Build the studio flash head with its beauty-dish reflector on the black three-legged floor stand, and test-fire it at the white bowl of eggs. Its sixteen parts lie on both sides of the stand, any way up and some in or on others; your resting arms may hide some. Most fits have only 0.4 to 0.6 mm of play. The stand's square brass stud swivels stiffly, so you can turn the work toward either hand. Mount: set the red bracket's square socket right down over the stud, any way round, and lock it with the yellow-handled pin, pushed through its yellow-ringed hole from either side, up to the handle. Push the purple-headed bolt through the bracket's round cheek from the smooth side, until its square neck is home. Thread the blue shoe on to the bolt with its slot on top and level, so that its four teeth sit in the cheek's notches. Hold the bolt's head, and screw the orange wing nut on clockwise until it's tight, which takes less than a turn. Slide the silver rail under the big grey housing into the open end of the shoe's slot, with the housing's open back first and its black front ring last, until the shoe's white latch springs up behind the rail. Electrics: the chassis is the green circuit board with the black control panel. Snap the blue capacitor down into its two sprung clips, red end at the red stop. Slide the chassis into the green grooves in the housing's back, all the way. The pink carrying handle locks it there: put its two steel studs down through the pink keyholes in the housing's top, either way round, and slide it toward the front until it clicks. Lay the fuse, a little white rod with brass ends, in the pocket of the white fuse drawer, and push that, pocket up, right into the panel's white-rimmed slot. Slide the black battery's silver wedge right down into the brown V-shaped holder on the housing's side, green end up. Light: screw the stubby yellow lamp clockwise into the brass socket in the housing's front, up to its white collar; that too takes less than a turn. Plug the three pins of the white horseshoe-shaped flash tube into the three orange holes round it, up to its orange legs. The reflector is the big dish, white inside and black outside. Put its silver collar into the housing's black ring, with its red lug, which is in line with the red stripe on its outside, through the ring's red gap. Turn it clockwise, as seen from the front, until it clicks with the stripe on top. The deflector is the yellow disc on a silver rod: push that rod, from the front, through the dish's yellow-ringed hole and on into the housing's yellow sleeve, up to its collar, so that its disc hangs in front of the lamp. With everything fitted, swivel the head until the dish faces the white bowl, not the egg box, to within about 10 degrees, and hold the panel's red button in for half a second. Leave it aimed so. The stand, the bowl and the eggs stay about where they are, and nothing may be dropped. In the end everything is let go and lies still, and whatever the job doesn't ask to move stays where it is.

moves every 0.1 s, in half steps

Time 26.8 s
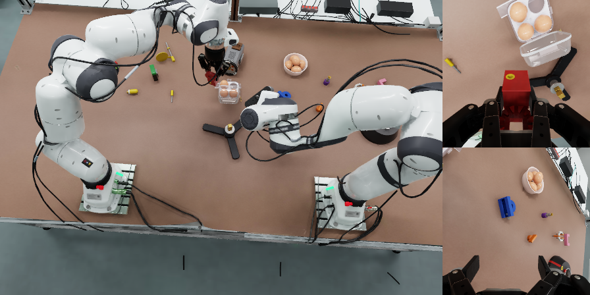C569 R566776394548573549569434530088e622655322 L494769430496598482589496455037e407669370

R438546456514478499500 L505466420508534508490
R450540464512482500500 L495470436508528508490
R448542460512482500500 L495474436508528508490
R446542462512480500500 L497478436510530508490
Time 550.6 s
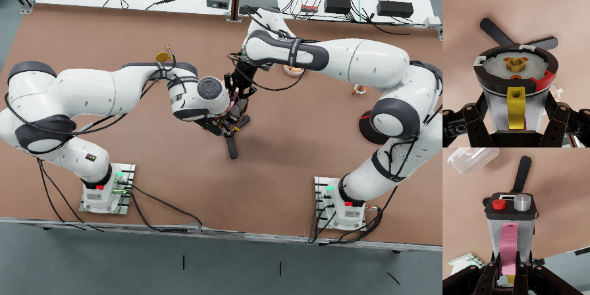C569 R513753392472587460584501445023e617660342 L507766382515596522417500556075e394654332

R483504465494494498490 L475550481490502510490
R483504467494496498490 L475550483490502508490
R480504463492496500490 L475550483490502508490
R478502459492494500490 L475550485490502508490
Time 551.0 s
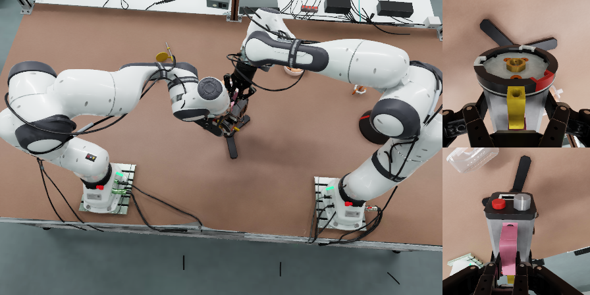C569 R513753392473587460584501445023e617659341 L507766381515596522417500556075e394654332

R474500455492494500490 L475550485490502508490
R472500451490494500490 L475550485490502508490
R474500459490496500490 L475550485490502508490
R481500467490496502490 L477548487490502508490
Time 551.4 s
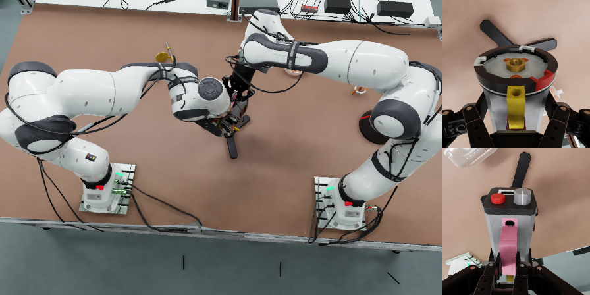C569 R512753390473587459584500446023e617659341 L506766381515596522417500556075e394654332

R481500467490496502490 L477548487490502508490
R481500467490496502490 L477548487490502508490
R481500467490496502490 L477548487490502508490
R481500467490496502490 L477548487490502508490
R481500467490496502490 L477548487490502508490
R481500467490496502490 L477548487490502508490
R481500467490496502490 L477548487490502508490
R481500467490496502490 L477548487490502508490
R481500467490496502490 L477548487490502508490
R485500475492498502490 L482536491492502506490
R489500482496498502490 L488524492496502504490
R496500490498498500490 L494512496498500502490
R500500498500500500490 L498500500500500500490
R500500498500500500514 L498500500500500500514
R500500498500500500514 L498500500500500500514
R500500498500500500514 L498500500500500500514
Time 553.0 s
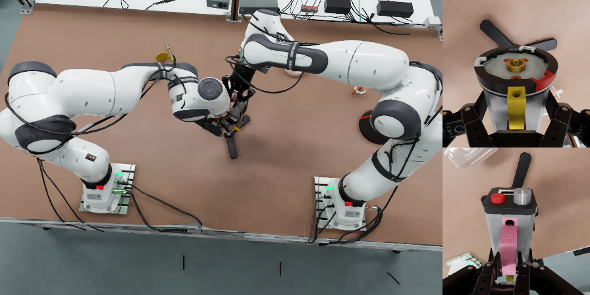C569 R512753390473588460584501446032e617659341 L506766381515596522417500556083e394654332

R500500496500500500508 L498500500500500500511
R500496496
R500494498
R500492500
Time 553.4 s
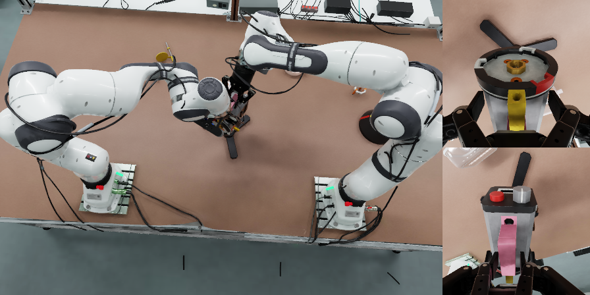C569 R512754389473588460584501446036e617659341 L506766381515596522417500556088e394654332

R500494500
R500496500
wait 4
R504486506 L496480494
R508474512 L494462490
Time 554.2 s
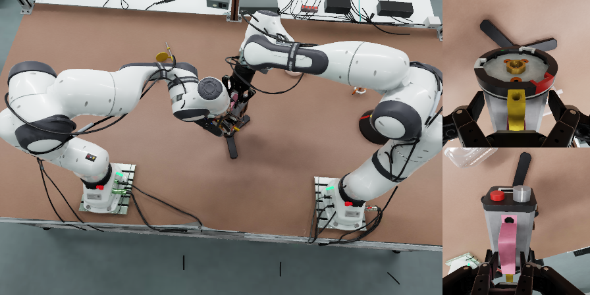C569 R512753389473588460584501446036e617659340 L507766381515597522417500556088e393654331

R511462518 L489438484
R513456523 L485418483502498500500
R513456525 L477410481500482500471
R513460525 L471410481496468498471
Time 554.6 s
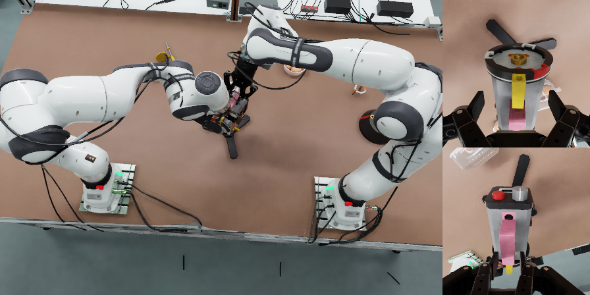C569 R513747391473588460584501446036e618659339 L506758380516597521415503552081e390654325

R511466524 L463416483494456496472
R509470522 L457422488492450494487
R507478518 L450430490490446492500
R505486516 L442434492490444492500
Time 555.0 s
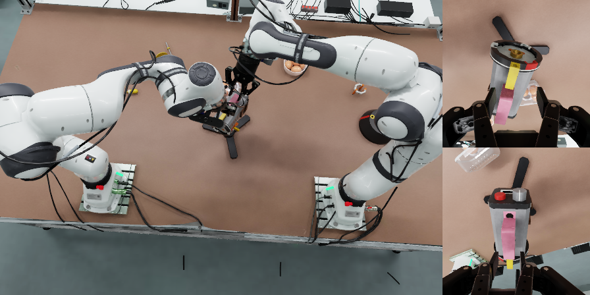C569 R514744392473588460584501446036e619658339 L501747379515597520405508530060e386655316

R502492512 L432438497490444492500
R502496512 L424442499490444494500
R502496510 L414450502490444494500
R502496510 L408456502490444494500
